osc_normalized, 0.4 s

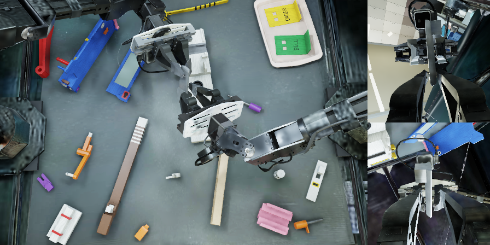R 52 -3 172, 72 53 -45, -36 84 41, 21. L 85 -2 194, -90 -43 0, 40 -83 -38, 9. Camera -199 8 874, 24 0 -97, -4 -100 -1

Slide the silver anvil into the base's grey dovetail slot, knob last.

[-0.146, -0.135, 0.138, 0.012, 0.114, -0.077, 0.29, -0.001, 0.002, -0.002, 0.002, 0.004, -0.003, 1.00]
